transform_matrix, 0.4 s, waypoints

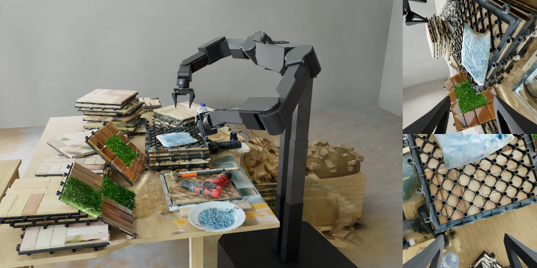R 342 -378 250, 19 38 -91, 89 -46 0, 72. L 385 -1 254, 19 -85 -49, -12 48 -87, 51. Camera 984 1687 878, -32 -88 -34, -94 34 0
right matrix: 0.422 0.885 0.195 0.342 0.802 -0.465 0.376 -0.378 0.423 -0.003 -0.906 0.250; gripper: 0.072
left matrix: -0.975 -0.116 0.190 0.385 -0.222 0.478 -0.850 -0.001 0.008 -0.871 -0.491 0.254; gripper: 0.051

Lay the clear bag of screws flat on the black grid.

done
